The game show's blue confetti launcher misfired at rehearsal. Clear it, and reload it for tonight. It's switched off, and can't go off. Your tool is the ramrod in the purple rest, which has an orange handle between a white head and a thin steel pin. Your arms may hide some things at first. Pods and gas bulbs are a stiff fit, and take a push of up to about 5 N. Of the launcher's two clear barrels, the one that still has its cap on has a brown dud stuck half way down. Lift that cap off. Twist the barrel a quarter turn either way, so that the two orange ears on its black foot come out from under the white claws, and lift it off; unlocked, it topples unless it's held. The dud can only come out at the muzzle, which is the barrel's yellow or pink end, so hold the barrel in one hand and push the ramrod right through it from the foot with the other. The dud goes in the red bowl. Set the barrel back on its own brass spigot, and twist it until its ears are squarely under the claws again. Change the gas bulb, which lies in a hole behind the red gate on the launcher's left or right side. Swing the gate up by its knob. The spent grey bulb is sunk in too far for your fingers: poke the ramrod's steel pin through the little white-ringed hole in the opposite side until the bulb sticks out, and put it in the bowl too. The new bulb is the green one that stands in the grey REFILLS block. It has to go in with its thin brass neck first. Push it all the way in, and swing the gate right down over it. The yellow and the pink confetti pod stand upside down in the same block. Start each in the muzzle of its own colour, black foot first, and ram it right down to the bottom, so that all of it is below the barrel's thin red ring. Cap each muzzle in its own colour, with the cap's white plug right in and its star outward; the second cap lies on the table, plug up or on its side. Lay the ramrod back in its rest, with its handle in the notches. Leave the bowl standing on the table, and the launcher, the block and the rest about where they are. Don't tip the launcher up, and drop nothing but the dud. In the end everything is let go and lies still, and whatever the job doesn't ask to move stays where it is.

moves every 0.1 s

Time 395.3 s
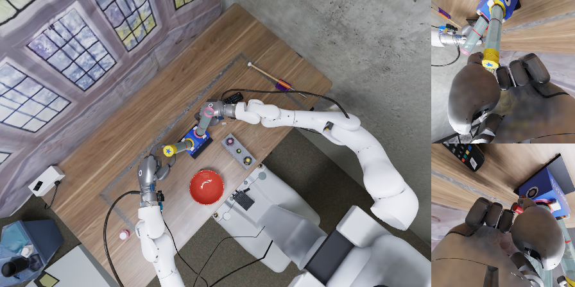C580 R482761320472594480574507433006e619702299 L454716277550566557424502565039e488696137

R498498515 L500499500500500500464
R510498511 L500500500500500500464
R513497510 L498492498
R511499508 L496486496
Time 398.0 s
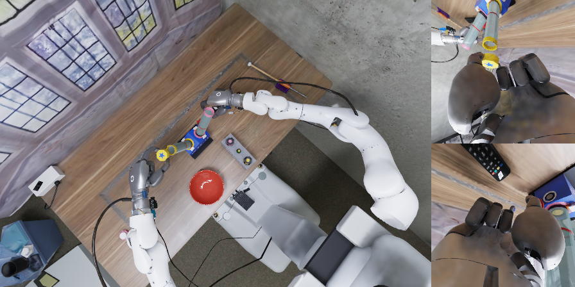C580 R492758333471594483567507426038e625700301 L449708271546569556423500564039e487690132

R517491519500514499500 L492515472494499506490
R519492518500514499500 L495520473495499505490
R520493517500513499500 L497524474495500505490
R521496517500512499500 L499529475495501504490
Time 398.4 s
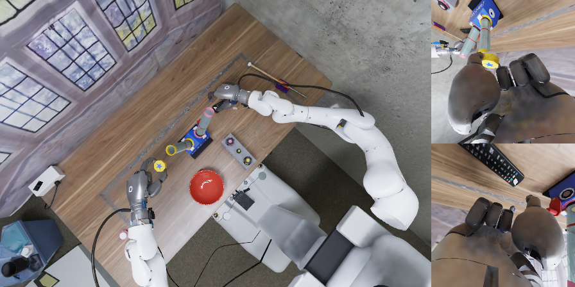C580 R498755341470595488553507415039e630700300 L447712262540575552423497564039e488686126

R522497516499512499500 L500530477495501503490
R523498516499512499500 L500531477495500503490
R523498516500511500500 L501532478495500503490
R523499515500510500500 L503532479496501502490e509506491
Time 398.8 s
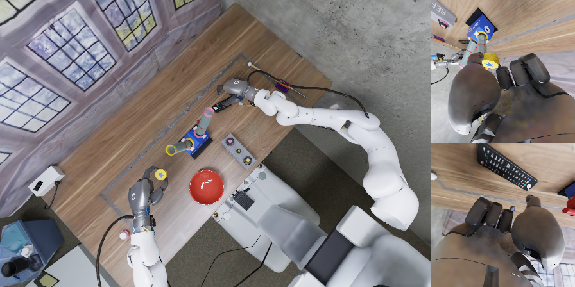C580 R509755350469595494536506407039e634700299 L446722253536581547424496565039e490684121

R525501514499511499500 L504532480496502501490e510510492
R525501514499511499500 L504533480496501501490
R525501513500510500500 L505533480496501501490
R526502512500510500500 L505533480496501501490
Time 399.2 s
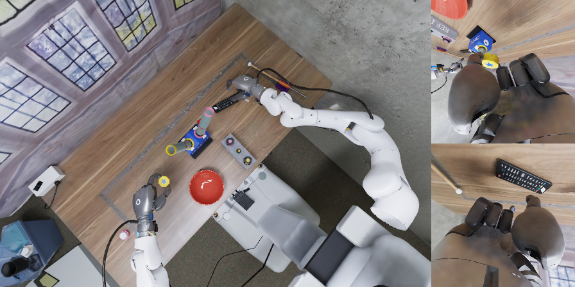C580 R519755356469595498522505402039e638700298 L447732247534584543426496567039e493685118

R527503511499510500500 L504533480496501501490
R527502510499509500500 L505534481495501501490e509511495
R528502511500509499500 L506535481495501500490e510514496
R528503510500509499500 L507532483497501499490
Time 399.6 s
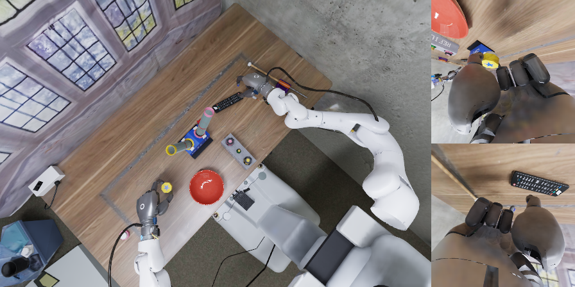C580 R530756361470595501508504400039e643700296 L448742240532587538427497568039e495688117

R528503509499509499500 L507533483497501500490
R528504509499509500500 L507534484497501500490
R528503509500509500500 L509535483496502499490
R529504508500509499500 L509535483496502499490
